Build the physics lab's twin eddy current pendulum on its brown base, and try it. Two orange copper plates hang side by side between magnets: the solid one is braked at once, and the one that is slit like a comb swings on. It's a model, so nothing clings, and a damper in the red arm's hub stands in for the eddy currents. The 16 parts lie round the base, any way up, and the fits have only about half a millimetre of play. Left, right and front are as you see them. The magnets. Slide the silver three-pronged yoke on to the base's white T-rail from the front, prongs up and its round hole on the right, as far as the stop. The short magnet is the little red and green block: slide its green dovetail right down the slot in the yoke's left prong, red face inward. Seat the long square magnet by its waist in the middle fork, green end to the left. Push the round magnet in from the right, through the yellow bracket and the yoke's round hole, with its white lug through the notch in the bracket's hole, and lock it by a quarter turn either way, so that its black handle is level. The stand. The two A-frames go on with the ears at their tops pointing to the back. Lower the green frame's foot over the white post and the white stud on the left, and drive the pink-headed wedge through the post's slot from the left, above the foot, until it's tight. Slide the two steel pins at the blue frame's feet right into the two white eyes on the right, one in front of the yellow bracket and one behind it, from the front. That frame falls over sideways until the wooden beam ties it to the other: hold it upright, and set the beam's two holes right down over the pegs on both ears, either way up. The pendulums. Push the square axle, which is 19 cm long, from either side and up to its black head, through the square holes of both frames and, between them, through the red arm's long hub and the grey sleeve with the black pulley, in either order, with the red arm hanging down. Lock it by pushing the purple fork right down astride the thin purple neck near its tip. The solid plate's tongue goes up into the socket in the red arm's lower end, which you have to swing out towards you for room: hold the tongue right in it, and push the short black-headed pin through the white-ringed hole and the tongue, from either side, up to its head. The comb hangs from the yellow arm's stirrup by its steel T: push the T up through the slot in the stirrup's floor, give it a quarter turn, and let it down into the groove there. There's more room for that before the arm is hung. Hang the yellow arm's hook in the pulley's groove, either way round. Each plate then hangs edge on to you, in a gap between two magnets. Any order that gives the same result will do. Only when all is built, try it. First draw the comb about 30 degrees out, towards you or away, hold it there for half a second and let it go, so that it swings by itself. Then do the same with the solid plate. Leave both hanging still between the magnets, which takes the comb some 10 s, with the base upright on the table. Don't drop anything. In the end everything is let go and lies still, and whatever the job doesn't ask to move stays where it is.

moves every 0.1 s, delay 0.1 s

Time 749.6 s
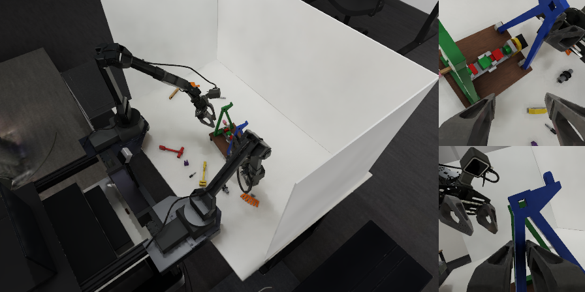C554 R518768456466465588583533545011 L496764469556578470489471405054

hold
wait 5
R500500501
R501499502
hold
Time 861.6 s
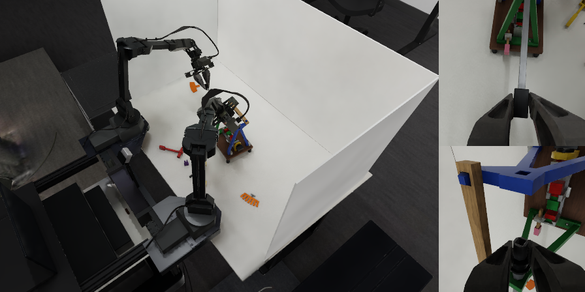C554 R513759476537583542428554457014 L486759521536576446417500444015

R499498503 L503498497
R499498503 L503498497
R499498503 L502498497
R499498503 L502498497
R499498503 L502498497
R499498503 L502498497
R499498503 L502498497
R499498503 L502498497
R499498503 L502498497
R499498503 L502498497
R499498503 L502498497
R499498503 L500498500500500500490
R499498503 L499498502501500501490
R499498503
R499498503 L500498501
R499498503 L500498502
R499498503 L500498502
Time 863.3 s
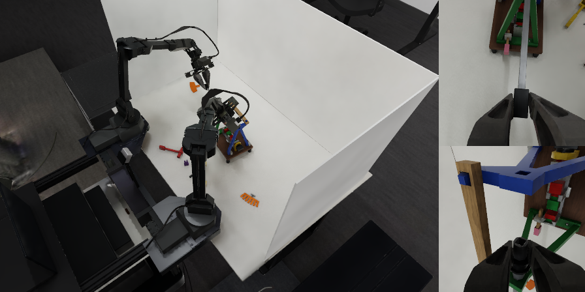C554 R513759476537583542428554457014 L486759521536576446418499443015

R499498503 L500499502
R499498503
R499498503
R499498503
R499498503
R499498503
R499498503
R499498503
R499498503
R501498499500500499490
R504497495
R503497495
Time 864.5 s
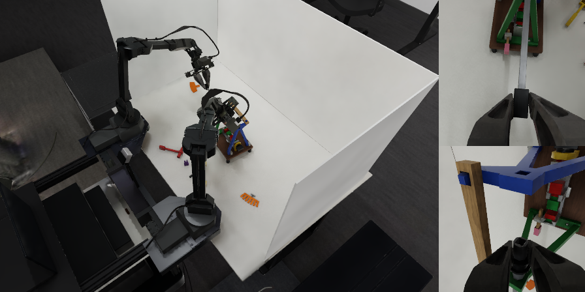C554 R513759476537583542428554457014 L486759521535577447417499444015

R506497492
R507497489
R509497488
R512497487
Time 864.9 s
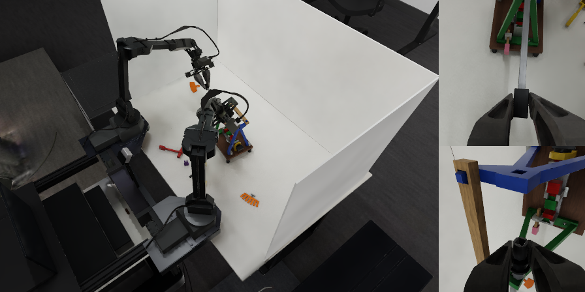C554 R512759475536583543429554456014 L486758521535577447417499444015

R515498486499503499490
R518499484498504499490
R519500485498504499490 L499500502
R520500487498504499490
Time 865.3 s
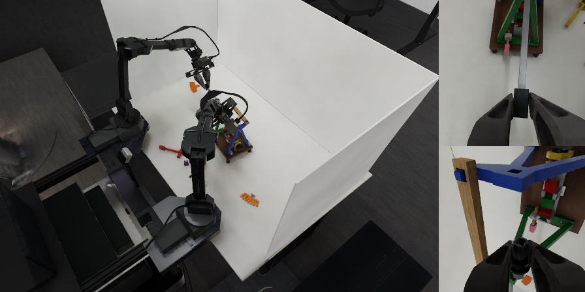C554 R511758474535583544429554455014 L486758521535577447417499444015

R520501488498504499490
R520500488499504499490
R521500488499505499490
R521500489499505499490
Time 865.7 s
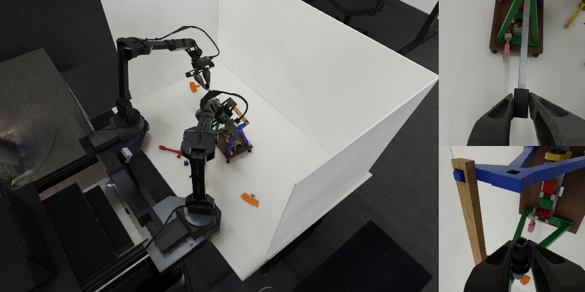C554 R511758473535583544429554454014 L486758521535577447417499444015

R518501491499504499490
R511501494
R505500497
hold
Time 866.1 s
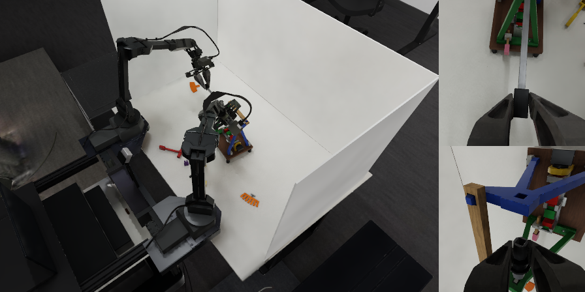C554 R515758471537583542428554456014 L486758521535577447417499444015

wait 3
R499501503 L500500500500502500490
R497501506 L500499500500503500490
R497500506500501500490 L500500500500503500490
R497501509 L500501500500504500490
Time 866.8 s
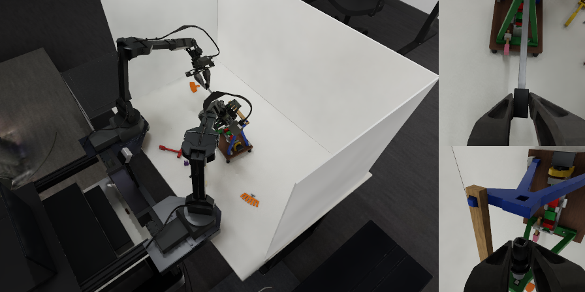C554 R516758471537583542428554456014 L486758521535577447417500445015

R495500511 L500503499500506500490
R493500510 L500504498499505500490
R493500509500499500490 L499505498499504501490
R493501509 L499506497499503501490
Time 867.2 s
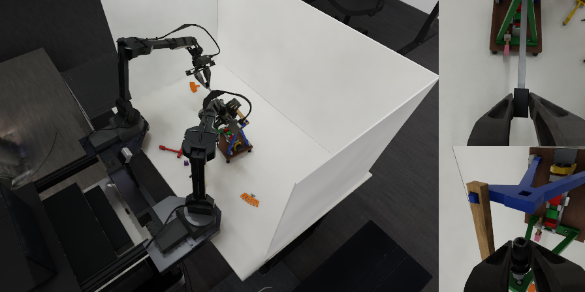C554 R515758472538583541428554457014 L486757521534577446415501448015

R494500508 L499506497
R495500506 L499506497
R496500505 L499505497
R496501505 L499504497
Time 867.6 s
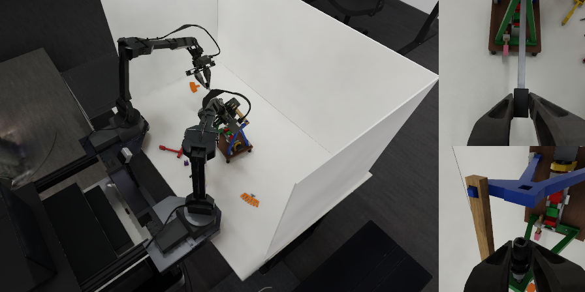C554 R515758473538583541428554457014 L486757521533577445414501449015

R496501505 L499502498
R496501505 L499502499
R497500504
R498500503
